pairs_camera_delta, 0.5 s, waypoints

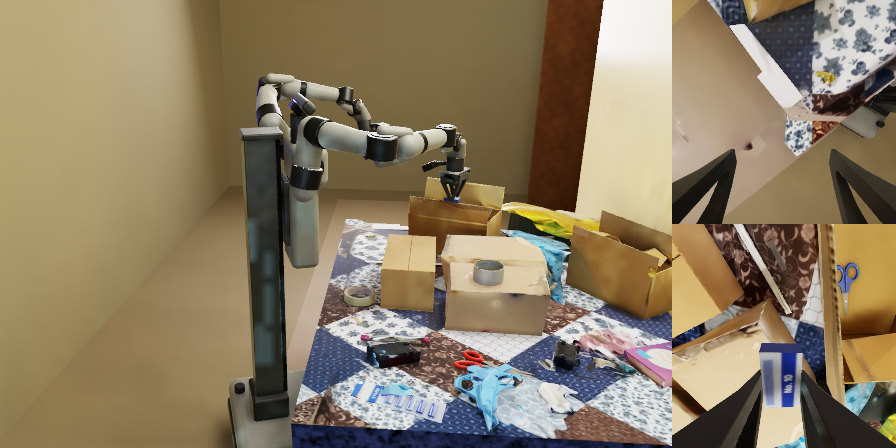R 381 -89 2087, 0 94 33, 57 -27 77, 27. L 140 -265 2462, 25 96 9, -72 25 -65, 70. Base. Camera 878, 0 -94 -34

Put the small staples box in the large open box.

R: position x=+72 y=-44 z=+124 rotation rx=+0.4 ry=-11.2 rz=-4.6 grip=-27 | L: position x=+0 y=+0 z=+0 rotation rx=-0.1 ry=-0.1 rz=+0.0 grip=+1 | base forward=+0 left=+0 turn_left=+0.0
